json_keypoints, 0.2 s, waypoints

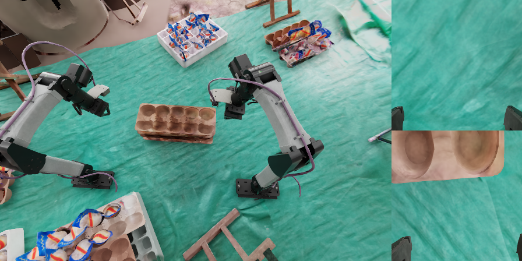R 280 -225 268, 7 26 -96, 100 -6 5, 70. L 282 339 204, 12 -5 -99, -34 -94 0, 66. Camera -67 -127 888, 37 4 -93, 6 -100 -2
{"right": {"points": [271.4, -256.5, 383.3, 235.0, -222.5, 265.3, 324.2, -228.1, 270.1]}, "left": {"points": [267.6, 344.2, 322.7, 267.5, 298.3, 203.7, 297.0, 379.2, 203.7]}}

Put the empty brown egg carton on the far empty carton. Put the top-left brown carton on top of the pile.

{"right": {"points": [264.4, -283.9, 386.6, 226.5, -250.2, 268.8, 316.6, -252.4, 273.8]}, "left": {"points": [268.5, 344.1, 323.1, 267.8, 298.0, 204.1, 297.5, 379.4, 204.0]}}
